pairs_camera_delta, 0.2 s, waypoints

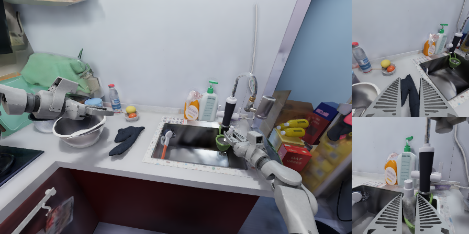R 287 88 768, -22 -38 90, 97 -10 20, 33. L -308 -25 633, 46 7 89, 84 29 -45, 47. Base. Camera 554, 1 -84 -54

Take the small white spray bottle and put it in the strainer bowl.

R: position x=-40 y=-3 z=-14 grip=-13 | L: position x=+50 y=+6 z=-8 rotation rx=-0.5 ry=+4.1 rz=+2.6 grip=+2 | base forward=+0 left=+0 turn_left=+0.0
